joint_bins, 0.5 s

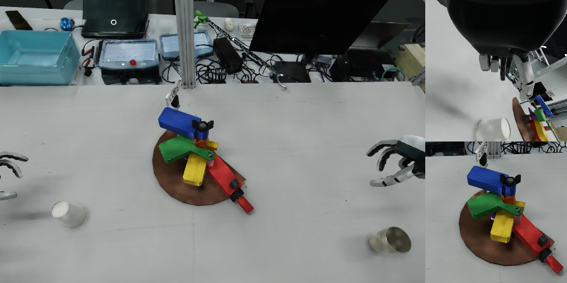R joints 48 -91 143 -262 -76 -56, 419 -523 278, 10 67 -74, 87 -42 -26, 97, tips -27 82 201, -24 193 199, -52 159 185, -19 106 114, -62 116 85. L joints -35 -67 -127 17 64 37, 457 478 200, 18 -98 -6, -95 -19 23, 105, tips -64 -76 185, -60 -196 189, -84 -159 173, -37 -102 119, -80 -117 77. Camera 186 -29 844, 50 -7 -86, -6 -100 5

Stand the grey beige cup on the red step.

125 158 126 77 134 118 227 128 128 128 128 128 128 128 128 128 128 128 128 128 128 128 128 128 128 128 128 128 254 128 128 128 128 128 128 128 128 128 128 128 128 128 128 128
